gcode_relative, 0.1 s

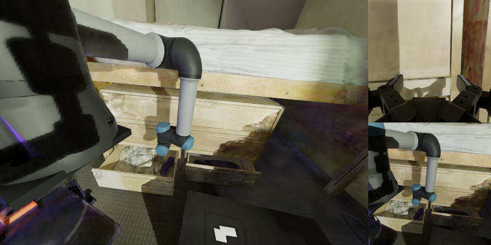R 663 133 -643, 98 20 5, 20 -98 -3, 85. Camera -62 -218 -172, 82 31 -48, 39 -92 7

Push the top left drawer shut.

G91 G1 X-0.3 Y-5.1 Z-2.8 A0.7 B-1.0 C-1.1 S85.0
